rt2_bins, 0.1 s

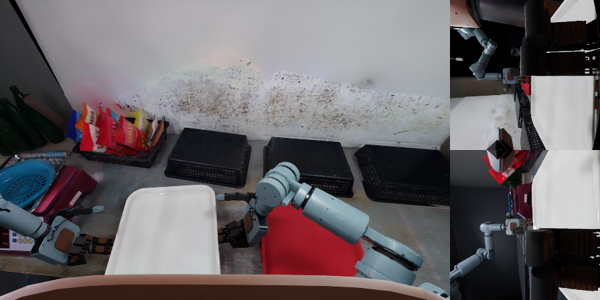R 397 20 175, 8 98 20, 49 -21 85, 137, tips -78 -43 124, -119 -195 100, -95 -208 95, -14 -81 61, 5 -92 52. L 356 372 175, 22 -95 21, -37 -28 -88, 137, tips -81 49 120, -113 201 96, -87 212 92, -12 82 60, 8 91 51. Base. Camera 59 -1 806, 71 0 -70, 1 -100 0

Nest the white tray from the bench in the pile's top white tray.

0 128 126 129 129 128 128 0 128 128 128 127 126 127 127 127 127 128 128 128 128 128 128 128 130 129 127 128 128 3 128 128 128 127 129 127 128 129 127 128 128 128 128 128 128 128 128 128
